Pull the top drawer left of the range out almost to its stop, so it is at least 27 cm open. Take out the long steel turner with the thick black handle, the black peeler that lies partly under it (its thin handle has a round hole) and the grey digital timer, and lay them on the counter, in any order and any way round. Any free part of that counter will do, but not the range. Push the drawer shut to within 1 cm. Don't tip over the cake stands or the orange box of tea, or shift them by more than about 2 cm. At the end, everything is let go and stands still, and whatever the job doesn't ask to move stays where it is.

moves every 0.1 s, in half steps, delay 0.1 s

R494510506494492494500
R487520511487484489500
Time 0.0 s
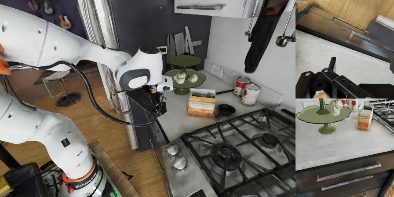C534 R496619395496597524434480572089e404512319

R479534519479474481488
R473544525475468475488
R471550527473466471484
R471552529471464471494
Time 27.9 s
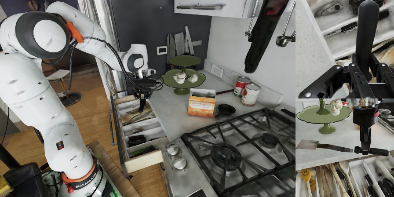C534 R484632433496599488400497507026e426512353

R600508539504464496490
R602514539504464496490
R598520539504464496490
R592522535504466496490
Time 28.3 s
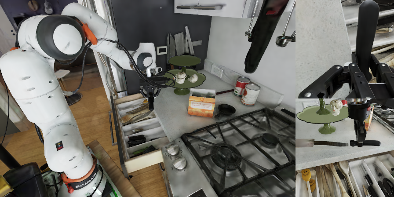C534 R496632438498599489401497490026e434514357

R568520529502476496490
R549530524502484494490
R535534518502488494490
R529538515502490494490
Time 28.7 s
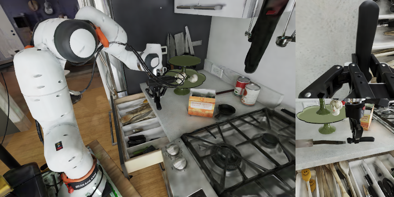C534 R503635440498599490402496481026e440517360

R525534511502492494490
R524530509502494494490
R522526509502496494490
R520524509502496494490
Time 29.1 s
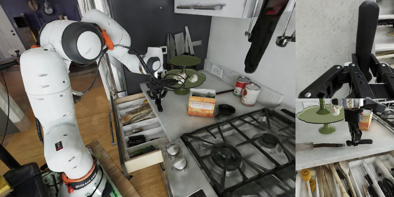C534 R504640441498599490402496479026e443518362

R518524509502496494490
R516524507502496492490
R516520507502496492490
R516514505502498492490
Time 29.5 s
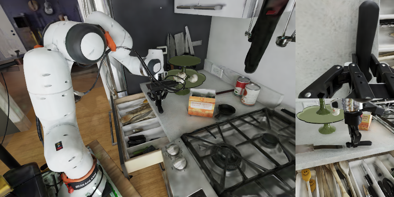C534 R504643441498599490402496478026e444519362

R514510505502498494490
R514506505502498494490
R512506505502498494490
R512506505502498494490
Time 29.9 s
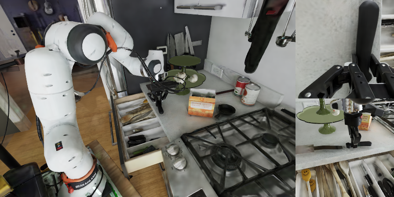C534 R505643441498600490402496478026e444519363

R510506503500498494490
R506504502
hold
hold
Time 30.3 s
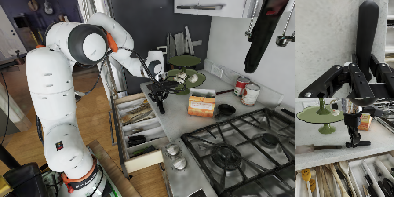C534 R506644441501600490403498477026e445519363

hold
hold
hold
hold
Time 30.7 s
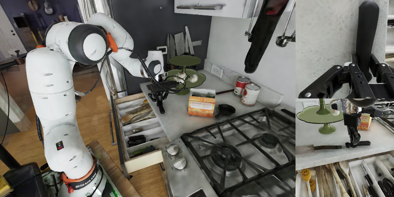C534 R506644442501600490403499477026e445519363

R498500500500500500517
R498500500500500500517
R498500500500500500517
R498500500500500500510
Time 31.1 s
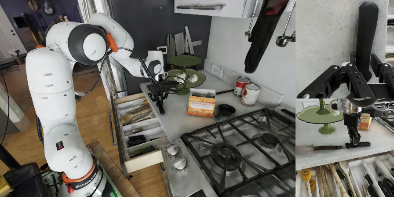C534 R506644442501600490403499477042e445519363

hold
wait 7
R500482498
R500464498
R486438491500510500500
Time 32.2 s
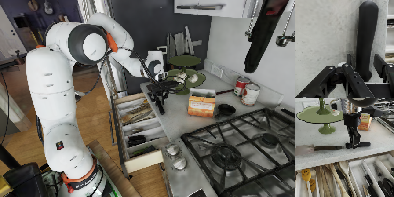C534 R507643442502600491403500477043e444519363

R469418484500518500500
R442432471498532500500
R420452460498542500500
R403478451496548498500
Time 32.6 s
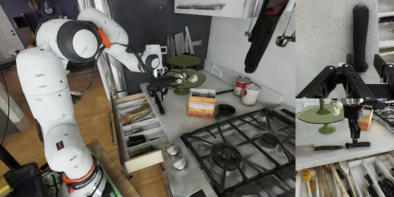C534 R504634441503600491401503490043e438516360

R397494445496552500500
R397500443498552498500
R401498445498554498500
R405498447500554496500
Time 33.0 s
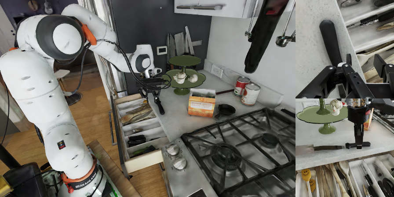C534 R492634436503599489401504512043e430513355

R407496449500554496500
R409496450502554496487
R410498452502554496487
R412502452502554494489
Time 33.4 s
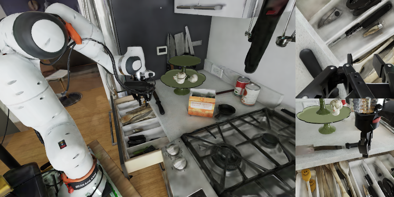C534 R480634430502599487408507538035e422511350

R414506452502554494500
R416518456502554494500
R420528458502552494500
R428548464502552494500
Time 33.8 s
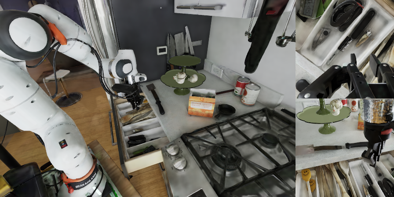C534 R468636424501599486422510561029e414510345

R436564467502552494500
R455554474502538498500
R463564482502534498500
R471574487502534500500
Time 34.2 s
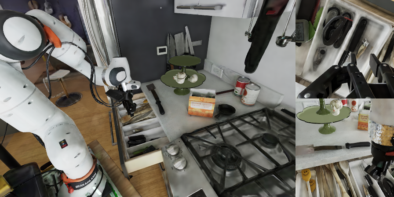C534 R460645420502599486439513578029e412510345

R472588493500534500500
R474594493500534500500
R480588495498530500500
R484578495498524502500
